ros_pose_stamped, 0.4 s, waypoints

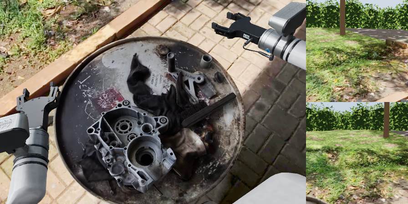R 526 -338 163, 94 23 -27, 24 -97 1, 62. L 526 218 159, 95 -16 -27, -16 -99 3, 62. Camera 142 83 644, 42 -20 -89, -43 -90 0
right_pose: {position: {x: 0.5262, y: -0.3376, z: 0.1625}, orientation: {x: -0.790, y: -0.100, z: -0.602, w: 0.068}}
right_gripper: {position: 0.0620}
left_pose: {position: {x: 0.5255, y: 0.2176, z: 0.1589}, orientation: {x: 0.795, y: -0.054, z: 0.601, w: 0.059}}
left_gripper: {position: 0.0620}

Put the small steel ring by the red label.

right_pose: {position: {x: 0.5192, y: -0.3274, z: 0.1550}, orientation: {x: -0.832, y: -0.043, z: -0.549, w: 0.070}}
right_gripper: {position: 0.0490}
